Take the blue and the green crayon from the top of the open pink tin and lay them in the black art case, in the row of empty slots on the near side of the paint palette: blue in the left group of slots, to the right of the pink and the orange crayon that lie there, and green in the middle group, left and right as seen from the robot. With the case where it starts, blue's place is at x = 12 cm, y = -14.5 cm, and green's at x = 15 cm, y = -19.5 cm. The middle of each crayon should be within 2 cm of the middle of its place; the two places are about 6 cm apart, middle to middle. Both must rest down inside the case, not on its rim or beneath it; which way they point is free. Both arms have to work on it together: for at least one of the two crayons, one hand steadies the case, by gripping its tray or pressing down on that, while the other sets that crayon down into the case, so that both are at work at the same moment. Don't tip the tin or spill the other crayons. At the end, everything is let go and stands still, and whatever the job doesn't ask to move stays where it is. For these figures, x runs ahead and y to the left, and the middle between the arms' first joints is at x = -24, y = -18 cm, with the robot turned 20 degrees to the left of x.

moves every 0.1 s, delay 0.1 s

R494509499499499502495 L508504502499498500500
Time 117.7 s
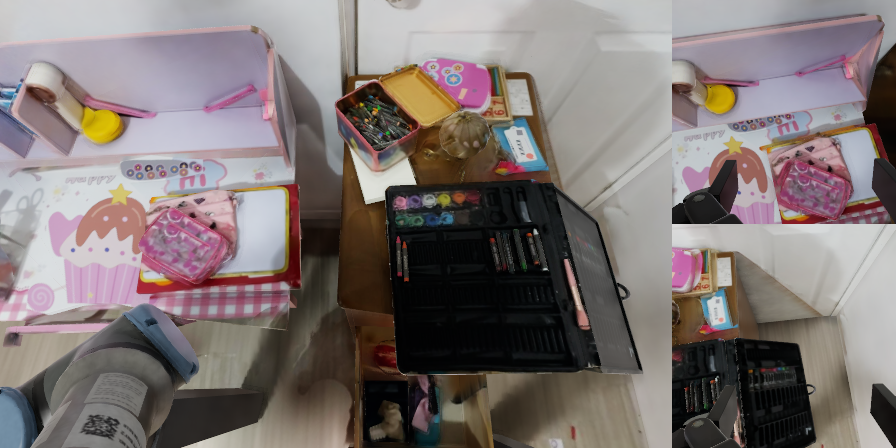C567 R617561299508588546599498486088 L397562335508588546599499484087

R488517498497499503495 L516508505498496499500
R478532497495497506485 L531516509496493499493
R472539496494497507491 L538521512494491498493
R468546495494496508481 L551527515493489498494
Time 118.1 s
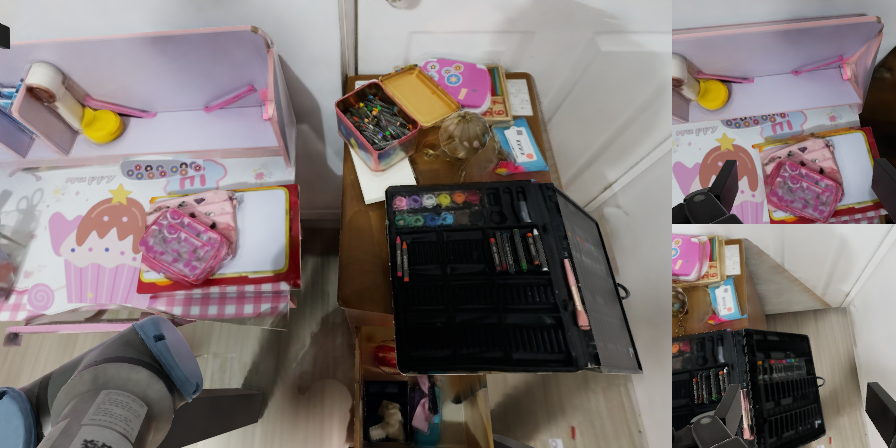C567 R612569298503590543599502488078 L405565337506590544599498490083

R467545495494496508490 L556530517492487498500
R467546495493496508480 L562532517491486498500
R467546495493496509490 L562532518491486498500
R467547495493496508481 L562531518492486498493
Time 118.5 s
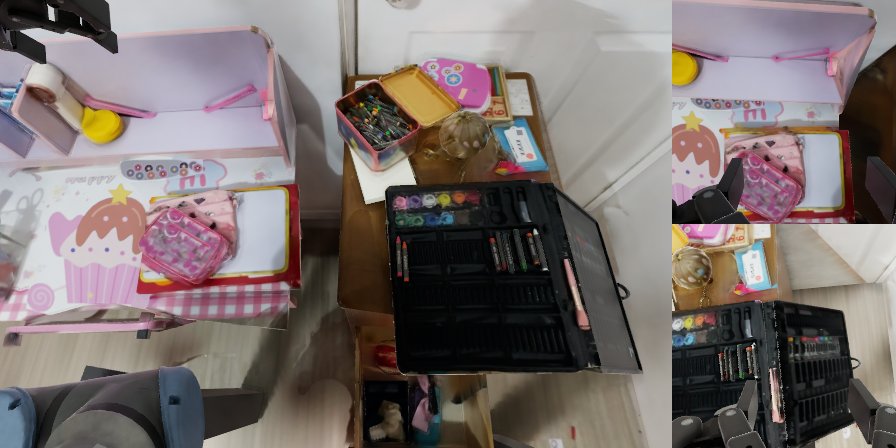C567 R600586296492593535599512492058 L425576342502594535600495506080

R467547495493496508490 L561531518492486498493
R466547495493496508481 L561531518491486498494
R467547495493496509489 L562531519491486498500
R467547495493496509480 L562532518491486498500
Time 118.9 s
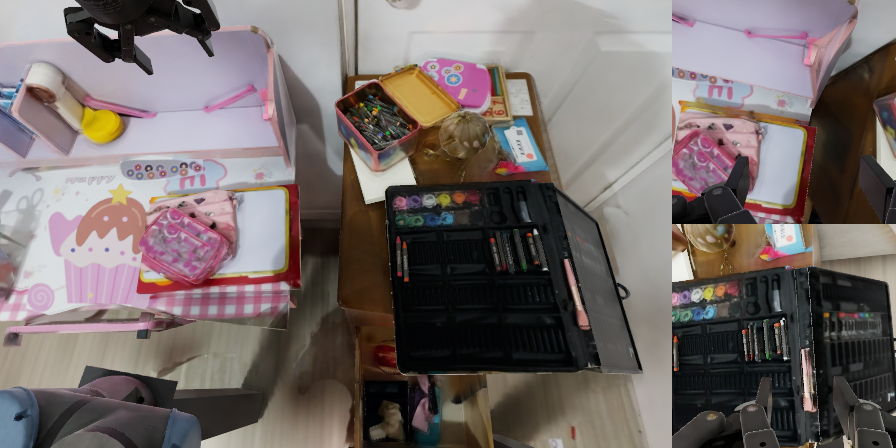C567 R588603295480595526598522496039 L447588349499597525597494525074

R467547495493496508490 L562532518492486498500
R467547494493497508481 L562532518492486498493
R467547494493497508491 L562532518492486498493
R469548495493497508476 L562532517491486498494
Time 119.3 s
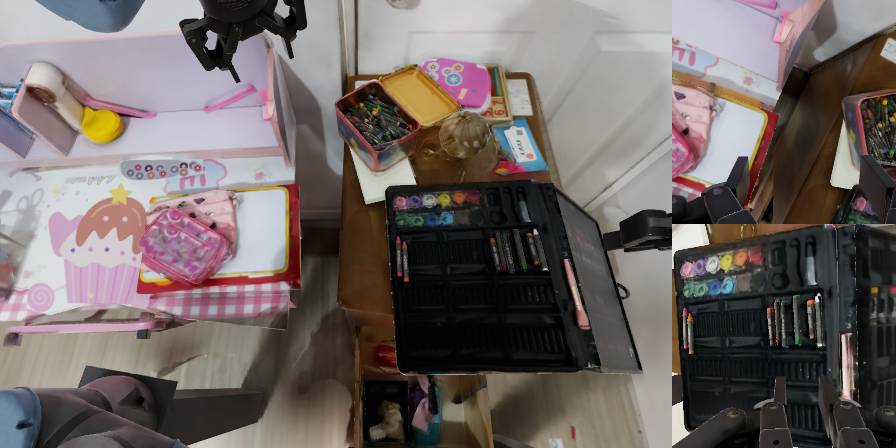C567 R576620293469594517595532498019 L470599356498599514591495542070

R470549495494496508485 L562532517491486498500
R477547496495497506486 L557535516492487498500
R482545496495497505500 L552537515492487498500
R489542498497498503500 L541538511495492498500
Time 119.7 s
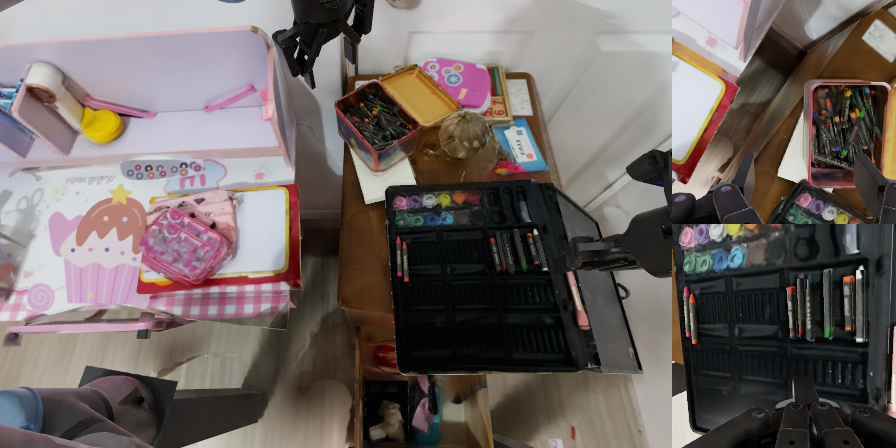C567 R566637291460591508592540499000 L491611362499600504582499558067

R493542499 L534536509497495499500
R498526500 L525537507
R499511499 L523539507
L514526504
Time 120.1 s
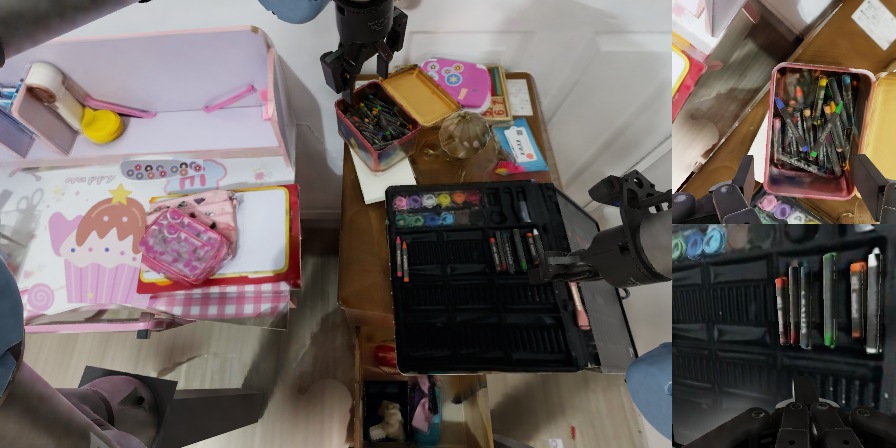C567 R564650291458591506591542500000 L503625365500600500578500563067

L506512501
hold
hold
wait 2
R500509500 L500503499500494500488
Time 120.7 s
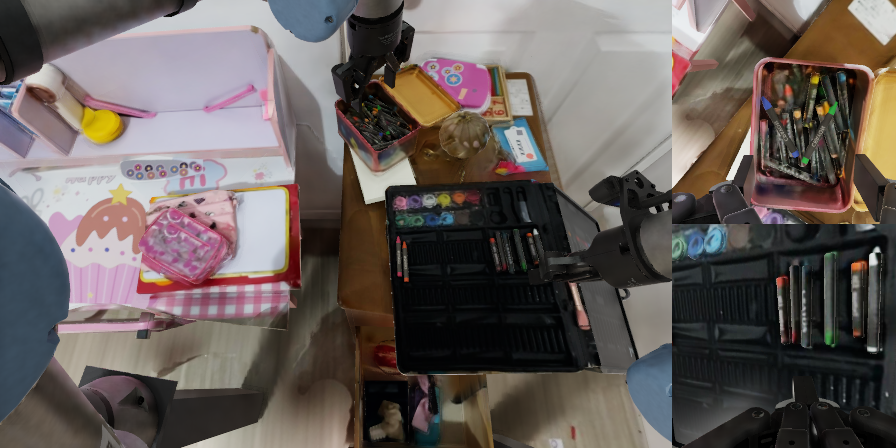C567 R563649291458591506591542500000 L505630366500600500578500563067

R500518500 L498507498500488500488
R500524500500501500500 L496514496500478500467
R500522500 L495518494500472500478
R500516499 L495518495500469500460
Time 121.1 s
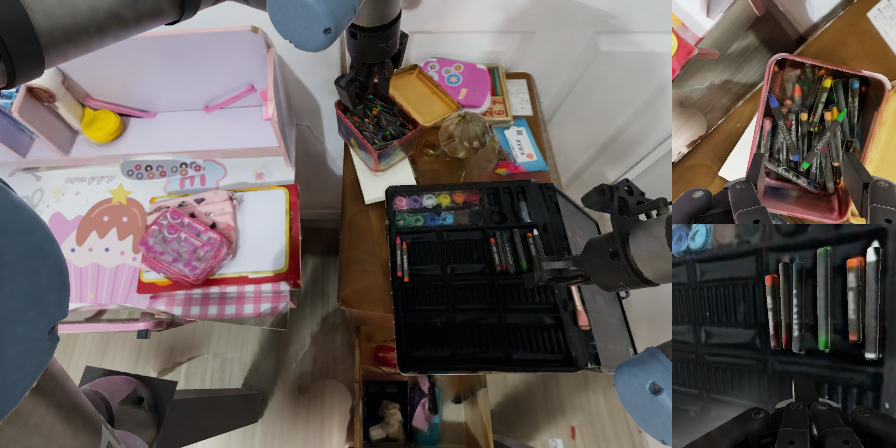C567 R563655291458591506591542499000 L504633365500600500565500576046

R500511499 L496516496500471500476
R500507500 L497521498500483500481
R500507500 L498527498500493500500
R500505500 L499521499
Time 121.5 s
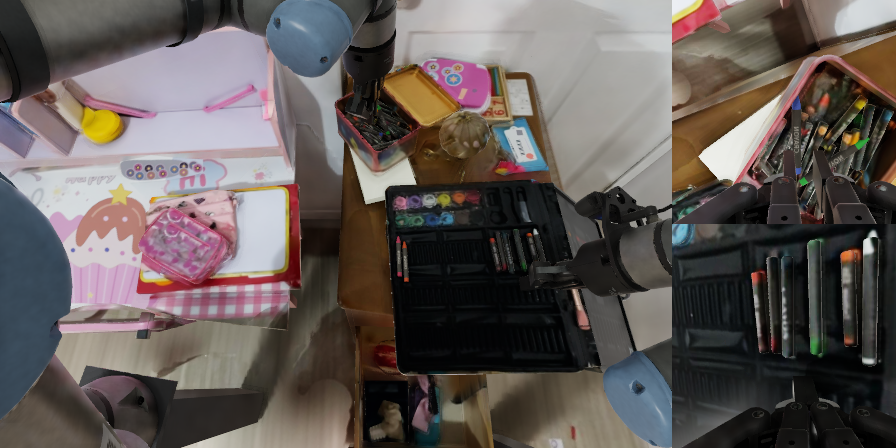C567 R563659291458591507591542499000 L503640363500600500540500592014

R500502500 L499509499
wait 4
R500501500 L499505500
L497509501
L498511501
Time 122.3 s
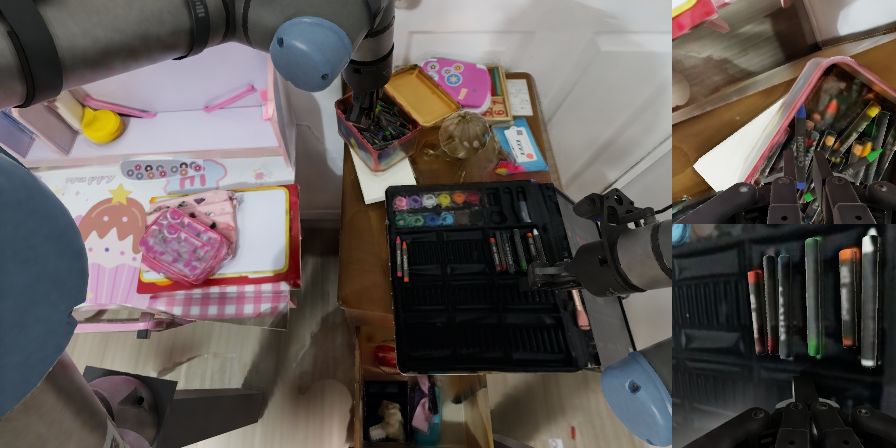C567 R563660291458591507591542499000 L503644363500600500540500592014

L499510501
L500508500
L500508500
L500505500
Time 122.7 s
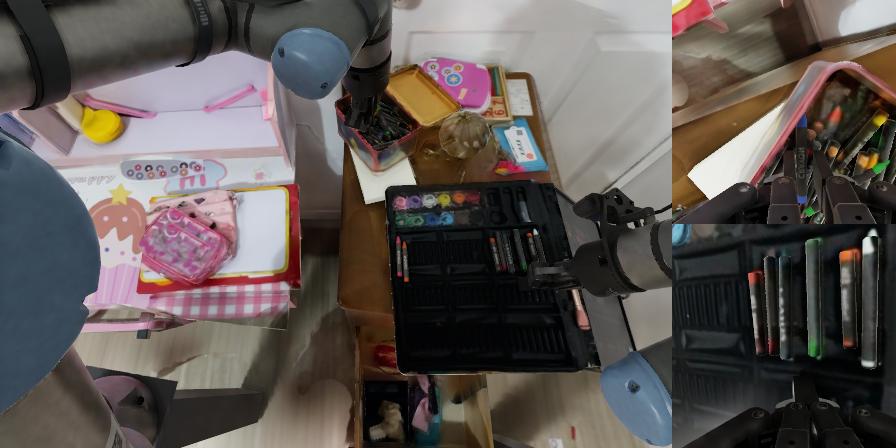C567 R563660291458591507591542499000 L502647363500600500540500592014

L500503500
hold
hold
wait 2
L500501500500501500485
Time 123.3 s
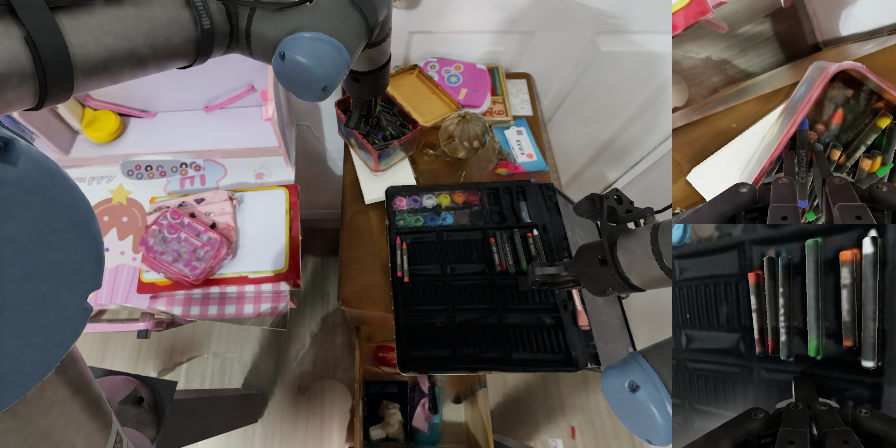C567 R563660291458591507591542499000 L502648363500600500540500592014

L500500500500501500485
L500500500500500500486
L500500500500500500494
L500500500500500500494
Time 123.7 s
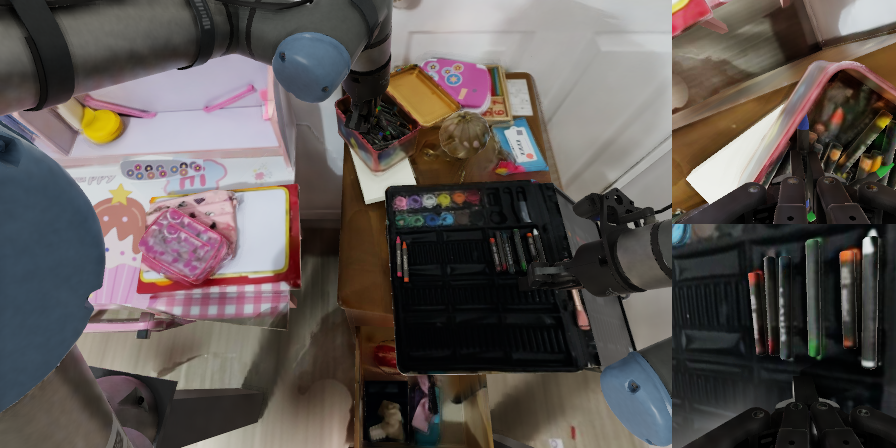C567 R563660291458591507591542499000 L502648363500600500540500591005

L500500500500500500494
hold
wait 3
L500490500
L500480500
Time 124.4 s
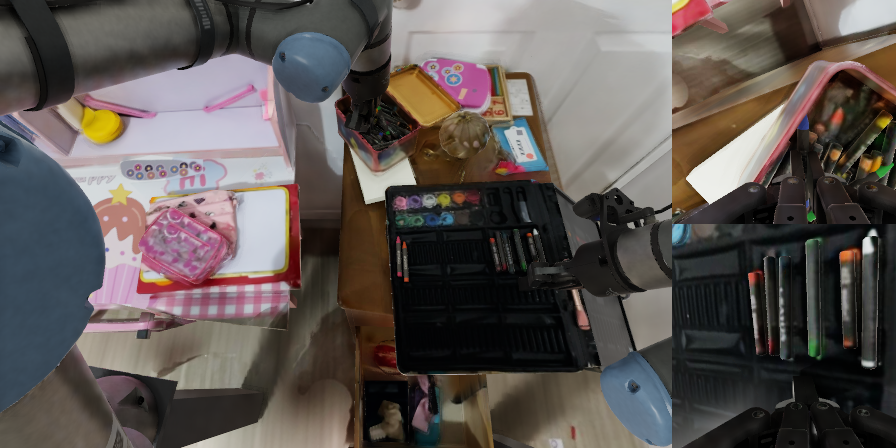C567 R563660291458591507591542499000 L502648363500600500540500591005

L501462500
L501451500
L507449486500508500494
L513455472500515500494
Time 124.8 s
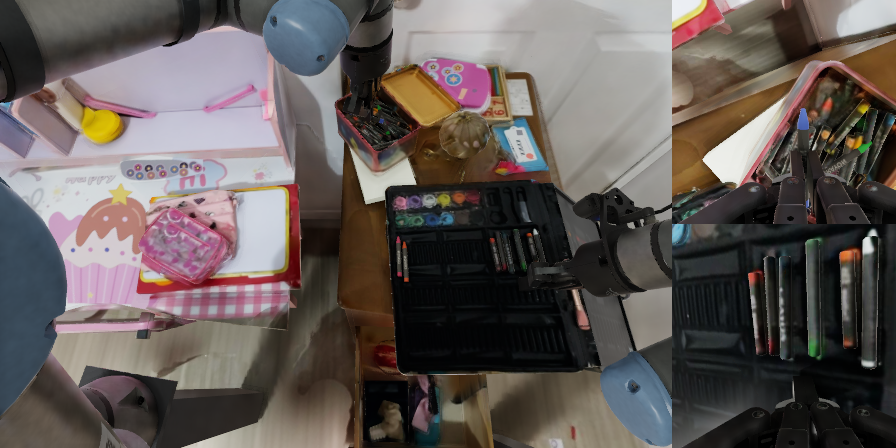C567 R563660291458591507591542499000 L502636362500600499541501591005

L521479454501527500494
L525499446501532499494
L527515438501536500494
L527514439500535500494
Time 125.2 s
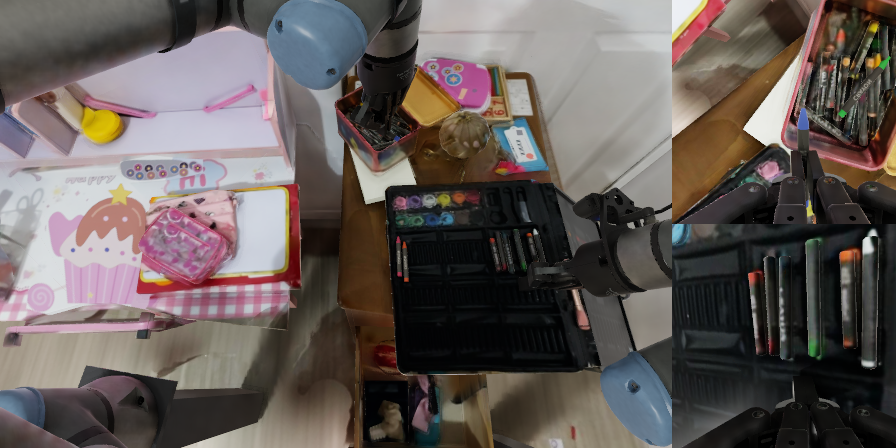C567 R563660291458591507591542499000 L509630346500600500568500573005

L527515438500534500494
L527515439500534500494
L527517439500534500494
L527517441501534500494
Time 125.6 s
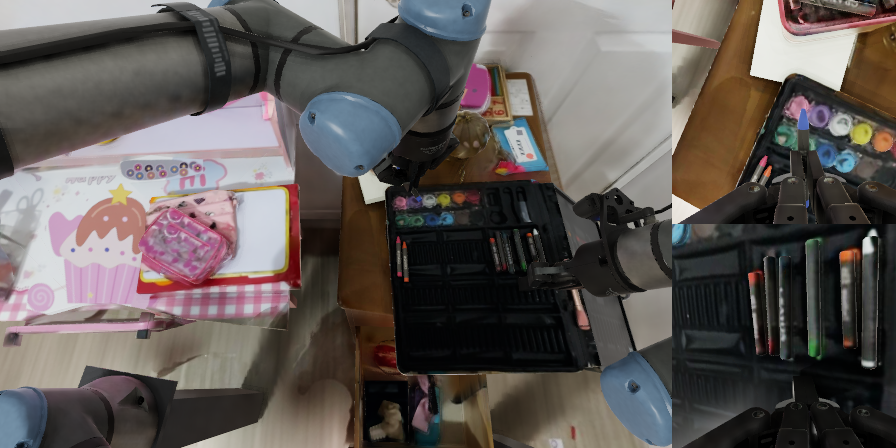C567 R563660291458591507591542499000 L519636324500600499593501538005

L522523451501530500494
L518528460500525500494
L510536477500514500494
L506539486500506500494
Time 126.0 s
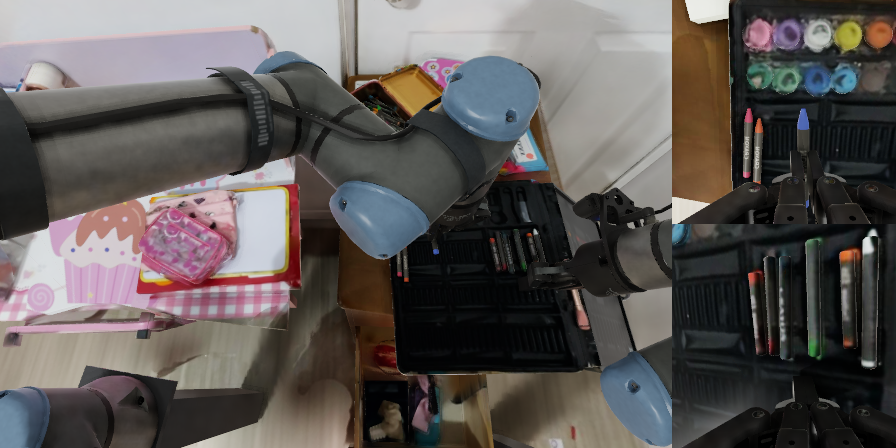C567 R563660291458591507591542499000 L527645307500600500600500503005

L501527495
L500511498
hold
hold
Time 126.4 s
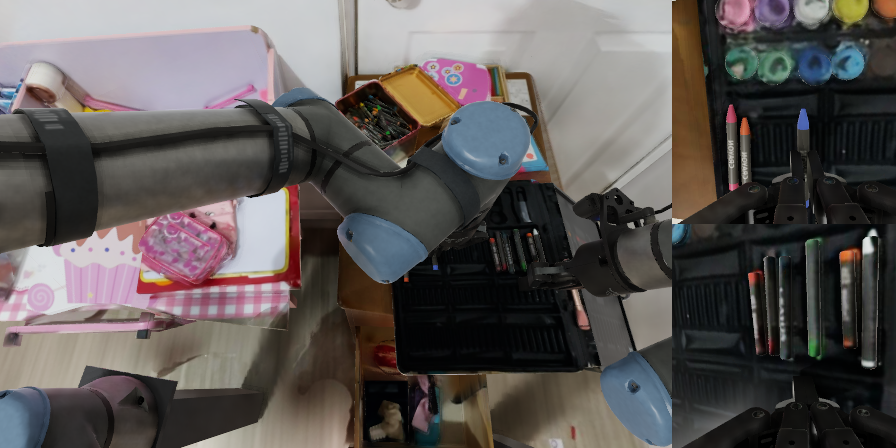C567 R563660291458591507591542499000 L528654305500600500600500500005

hold
L501506500
L501514500
L501516500
L500513499
L500509499
L500508499
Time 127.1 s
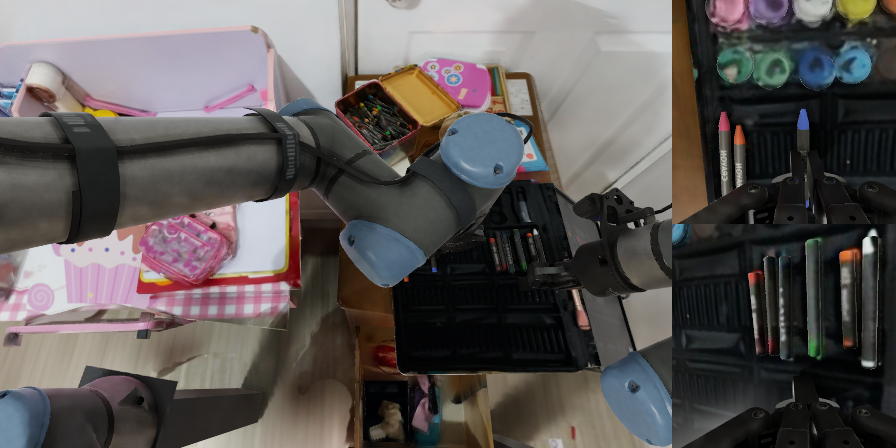C567 R563660291458591507591542499000 L528658305500600500600500500005

L500505499
L500502499
hold
hold
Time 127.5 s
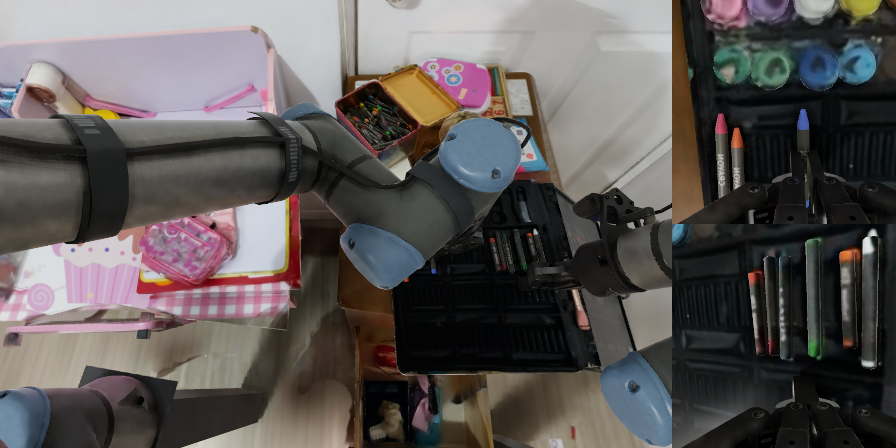C567 R563660291458591507591542499000 L528660305500600500600500500005

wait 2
L500500500500500500524
L500500500500500500524
L500500500500500500524
L500500500500500500512
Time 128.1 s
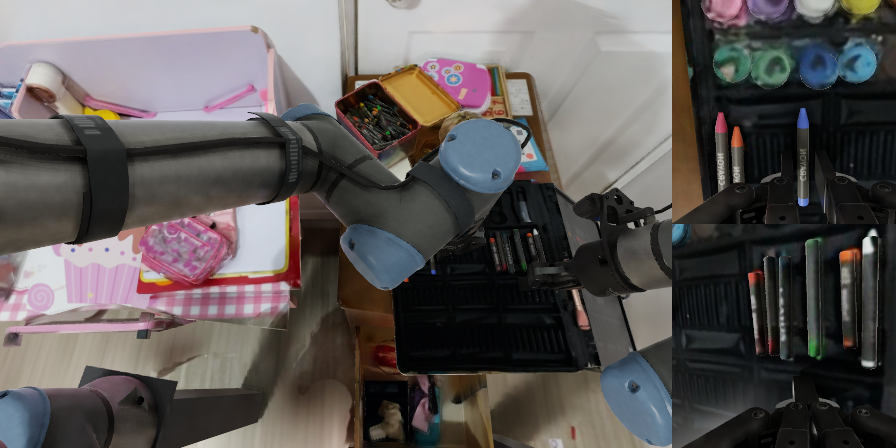C567 R563660291458591507591542499000 L528660305500600500600500500023

hold
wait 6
L500489500
L500477500
L499456507
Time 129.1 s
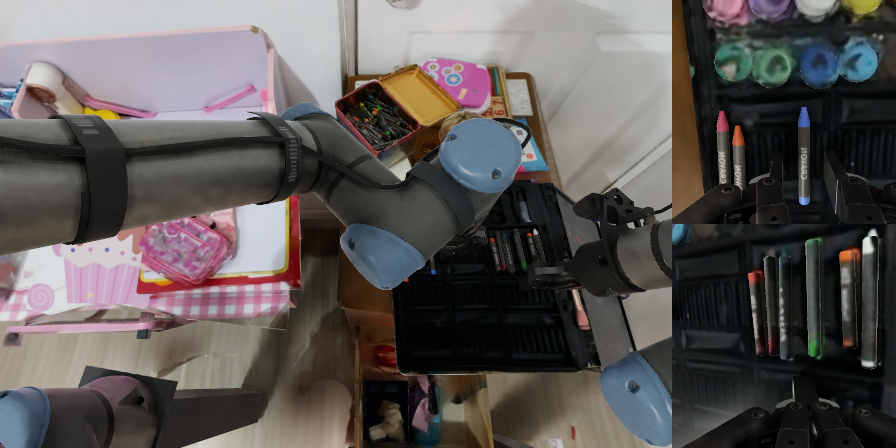C567 R563660291458591507591542499000 L528658304499600500600501500029

L497445513
L491448536500497499500
L486458553500495499500
L482470569500493499500
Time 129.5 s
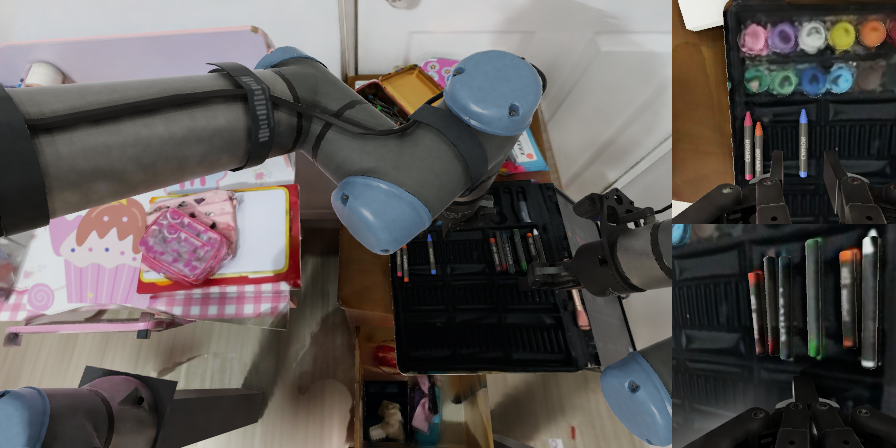C567 R563660291458591507591542499000 L526642312500600500600500502029

L481475570500493500500
L480479573500493500500
L480481572500493500500
L479481572500493500500
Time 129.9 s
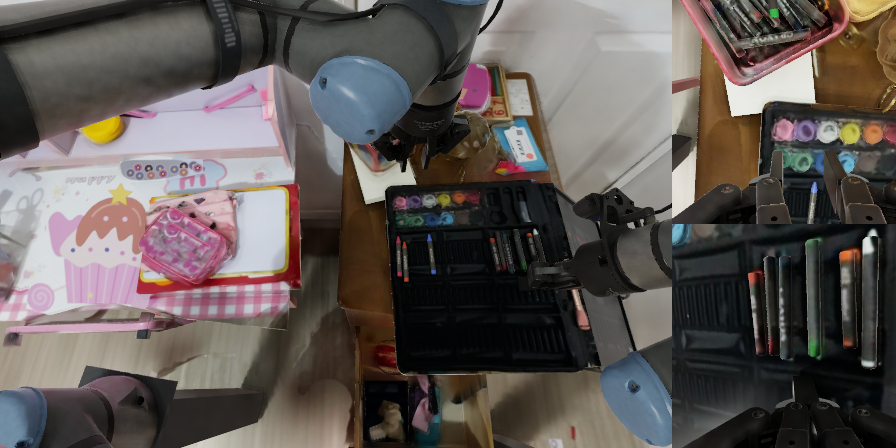C567 R563660291458591507591542499000 L519632338500600500599500511029

L479481571500493500500
L482493564500494500500
L484505556500494500500
L490527534500496500500
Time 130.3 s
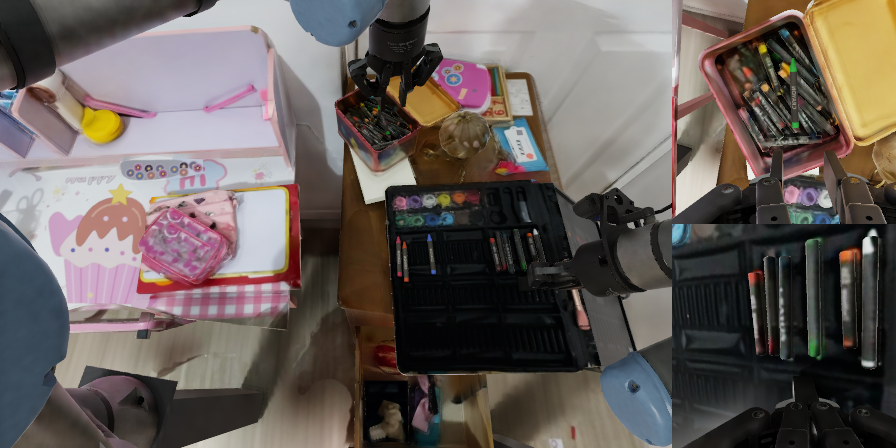C567 R563660291458591507591542499000 L512628362500600500598500519029

L494537518
L499530504
L499513502
hold
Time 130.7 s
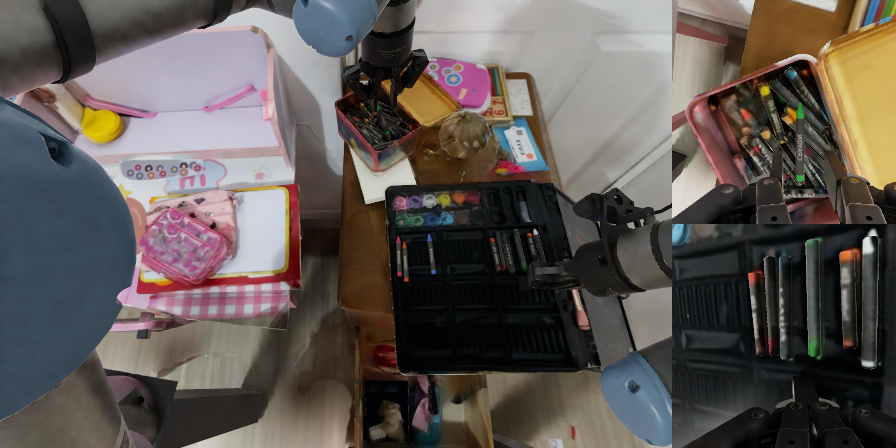C567 R563660291458591507591542499000 L510638369500600500598500521029

hold
hold
L500506500500500500485
L500513499500500500485
L500520499500500500486
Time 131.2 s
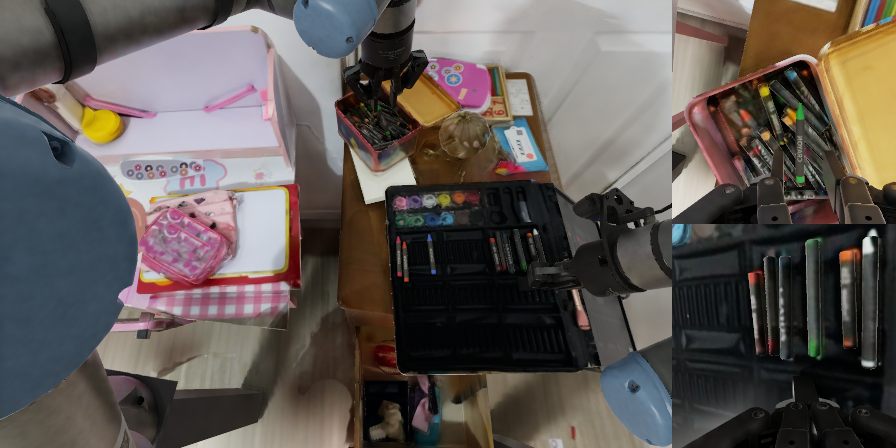C567 R563660291458591507591542499000 L510639369500600500598500521021

L500522499
L500518499
L500513499
L501508500
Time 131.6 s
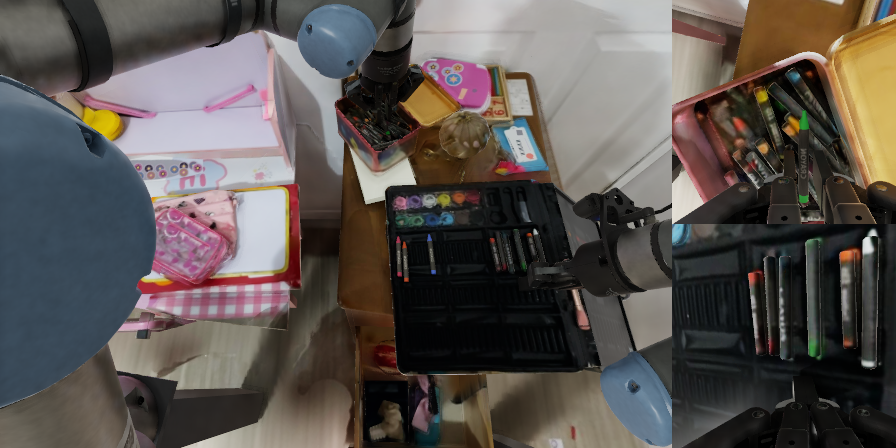C567 R563660291458591507591542499000 L510646369500600500598500521014

L501508500
L501505500
L500502499
hold
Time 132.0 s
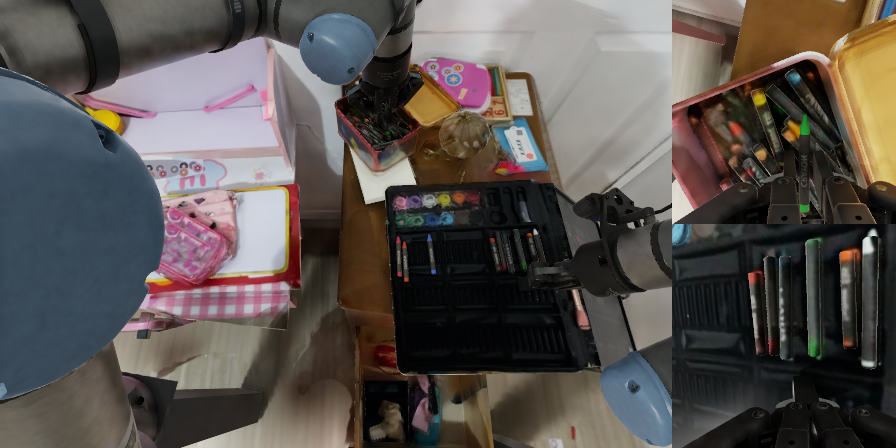C567 R563660291458591507591542499000 L510648369500600500598500521014

hold
hold
hold
L501499500500500500485
L501499500500500500485
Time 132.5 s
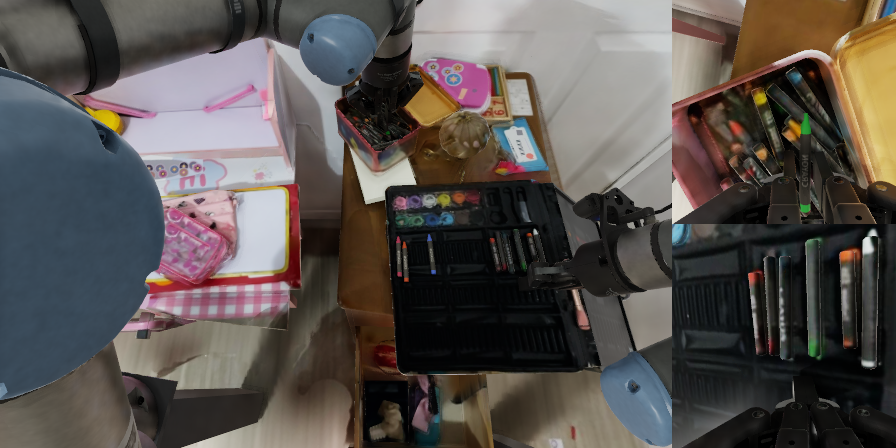C567 R563660291458591507591542499000 L510648368500600500598500521014

L500499500500500500486
L500500501500500500494
L500500501500500500494
L500500500500500500494
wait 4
L500488501
L500476501
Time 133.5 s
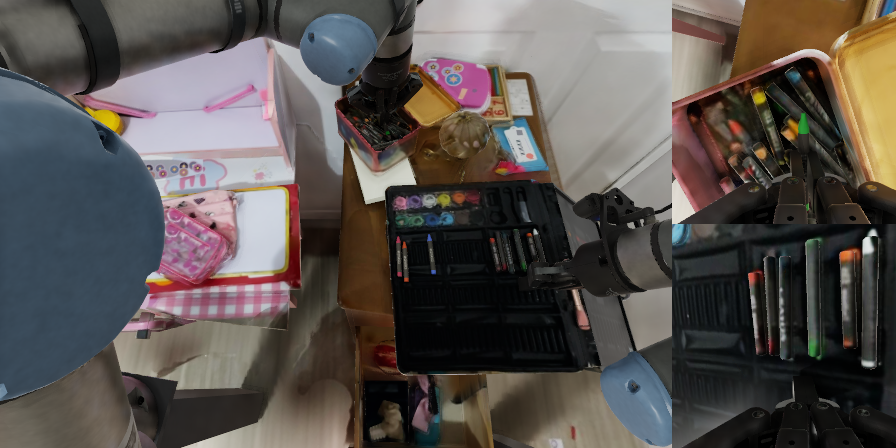C567 R563660291458591507591542499000 L510648368500600499598500521005

L501455500
L501444498
L512451477501502500494
L523467457500505500494
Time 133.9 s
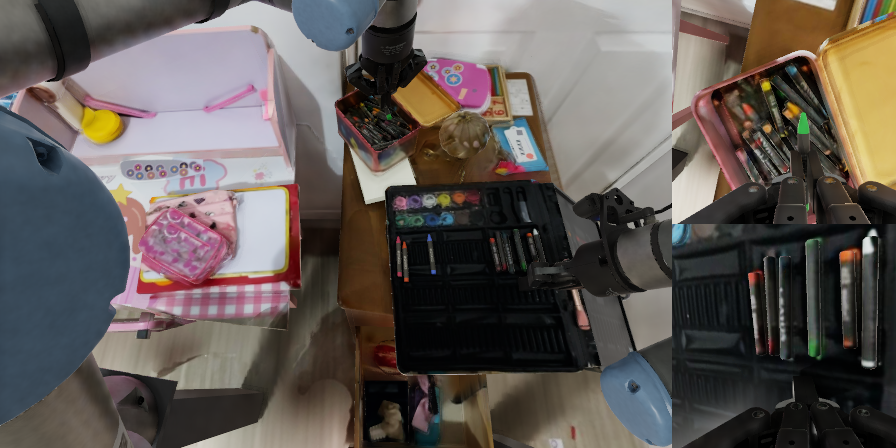C567 R563660291458591507591542499000 L511633367500600499598500521005

L532493439500507500494
L533507437500507500494
L535518434500506500494
L535517434500506500494
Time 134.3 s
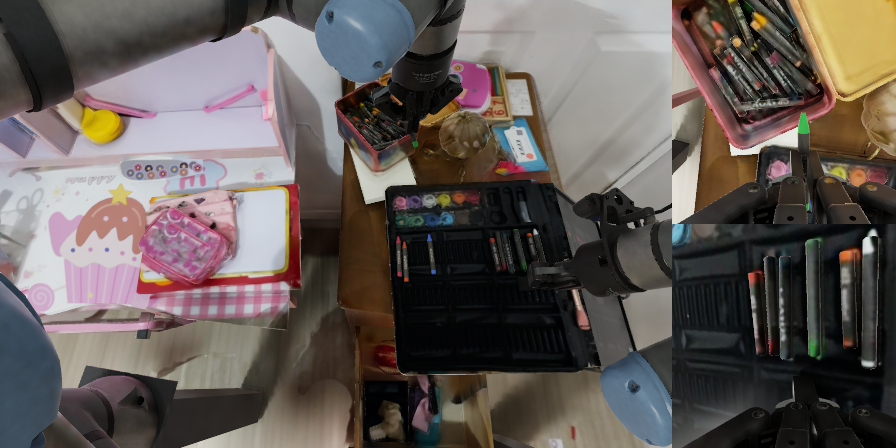C567 R563660291458591507591542499000 L522631347500600499599500514005

L534517434500506500494
L534516434500507499494
L534519436500507499494
L533522437500507499494
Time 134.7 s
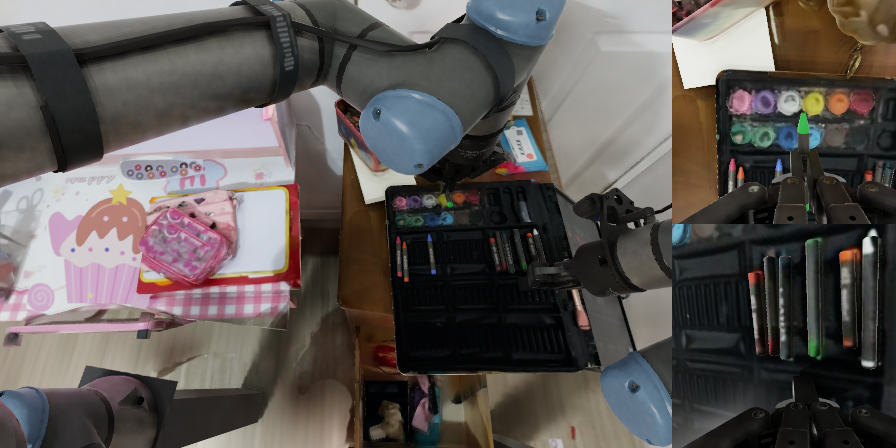C567 R563660291458591507591542499000 L534637323500600499600500505005

L525533453500504500494
L516543468500503500494
L507544487
L503539494
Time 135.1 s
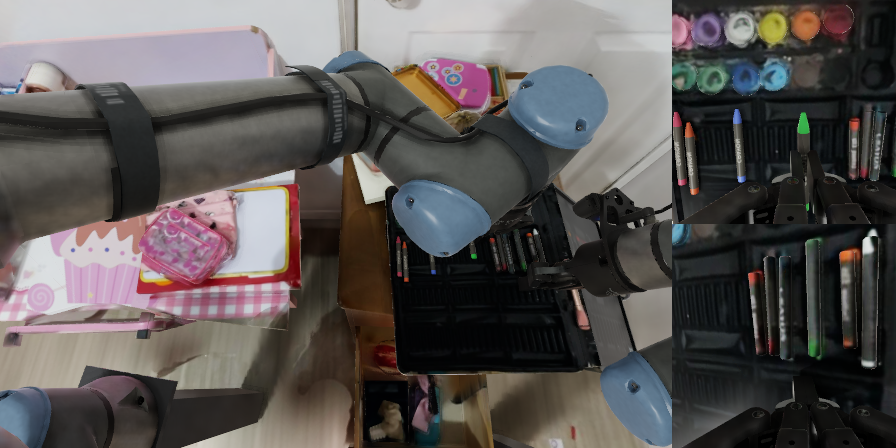C567 R563660291458591507591542499000 L542649307500600500600500500005

L500526500
L500518499
L500511499
L500510500
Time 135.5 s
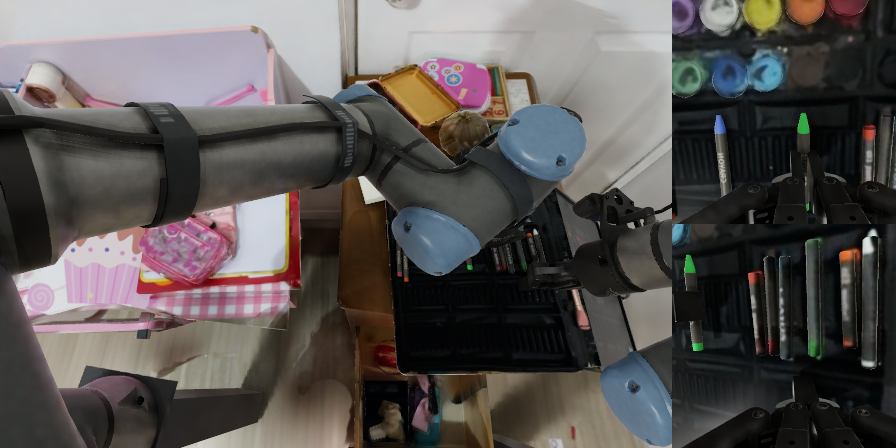C567 R563660291458591507591542499000 L543658306501600500600499499005

L500506500
L500503500
hold
hold
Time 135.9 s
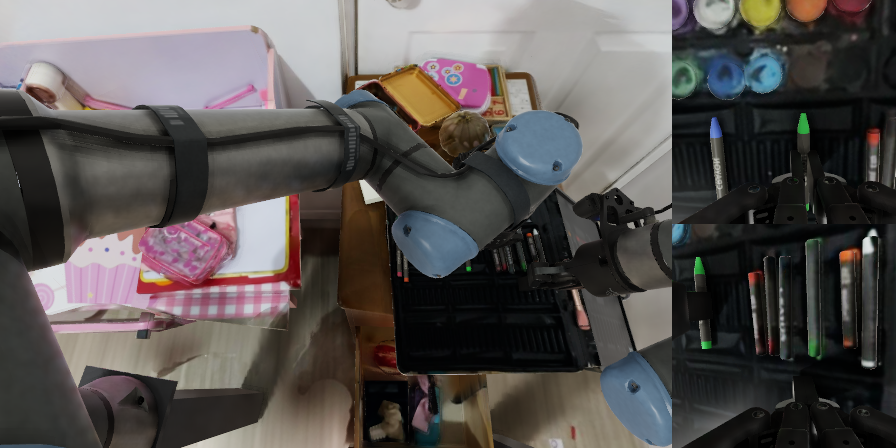C567 R563660291458591507591542499000 L543660306500600500600500499005

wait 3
L500501500500500500520
L500500500500500500520
L500500500500500500520
L500500500500500500509
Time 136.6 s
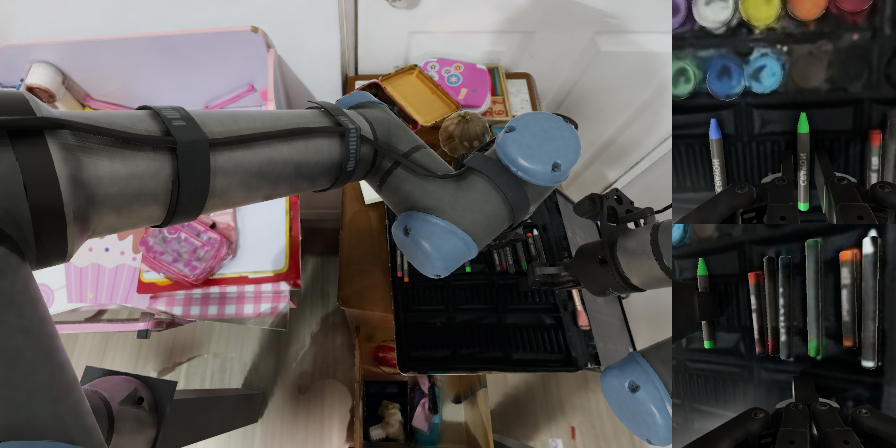C567 R563660291458591507591542499000 L543660306500600500600500499021

hold
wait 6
L500490500
L500481500
R501493500 L498465501
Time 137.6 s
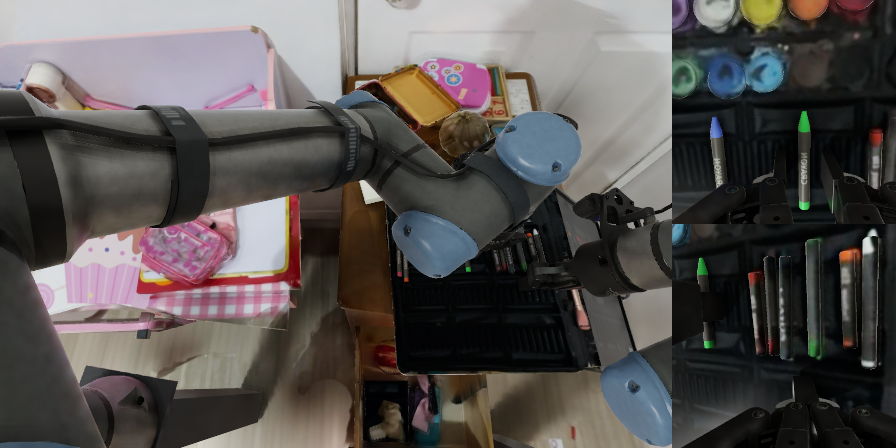C567 R563660291458591507591542499000 L543659306500600499600500499026

R501486500 L497457503
R504474500 L490446507
R507468499 L486442510
R514459499 L489459507
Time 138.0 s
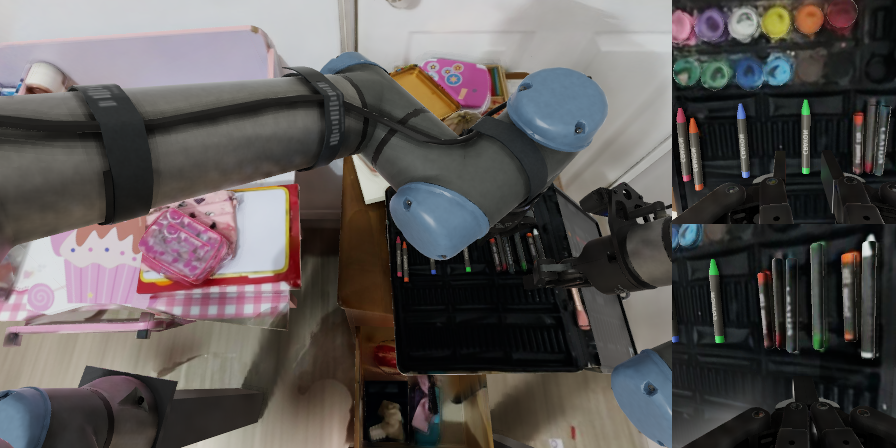C567 R564655291458591506591542499000 L540644307500600499600500499026

R518456498 L496481503
R513470499 L500498500
R505487499 L500498501
L500498501
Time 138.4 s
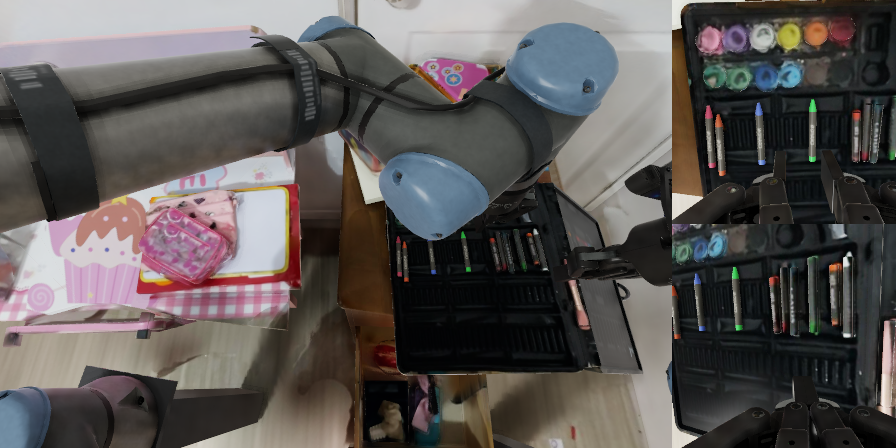C567 R569642290458591506591542499000 L538637308500600499600500499026

L500498500
L500498500
L500498500
L500498500
L500498500
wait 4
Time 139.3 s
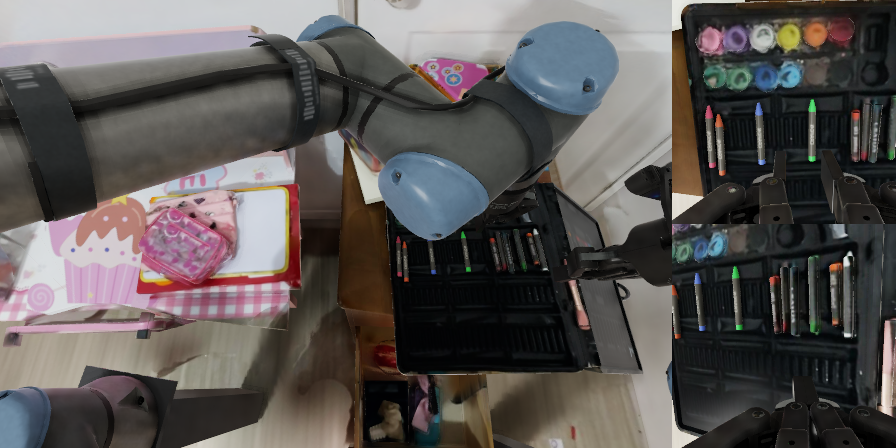C567 R569642290458591507591542499000 L538637308500600500600500499026

hold
hold
hold
hold
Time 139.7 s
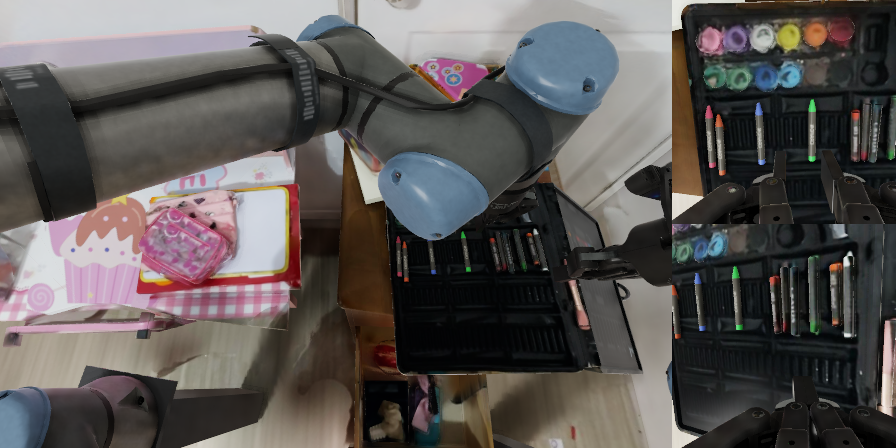C567 R569642290458591507591542499000 L538637308500600500600500499026

hold
hold
hold
hold
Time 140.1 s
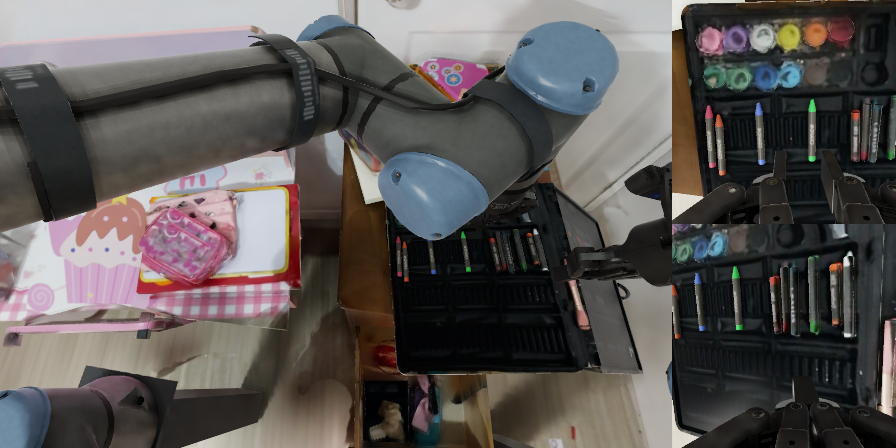C567 R569642290458591507591542499000 L538637308500600500600500499026

hold
hold
hold
hold
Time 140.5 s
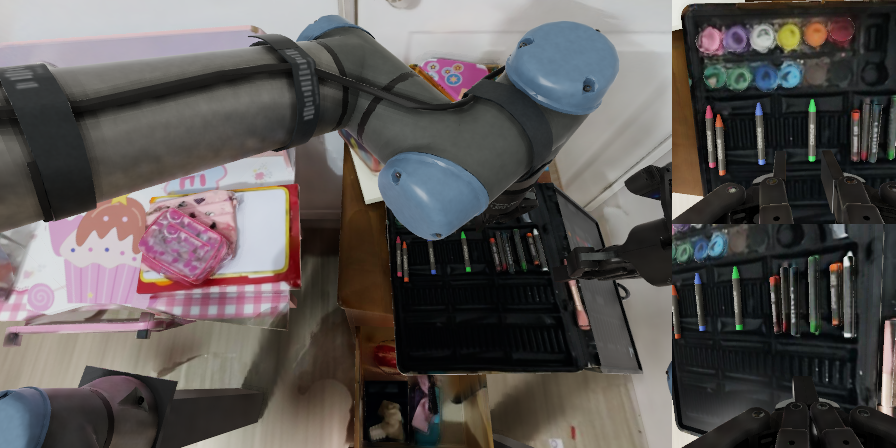C567 R569642290458591507591542499000 L538637308500600500600500499026

done
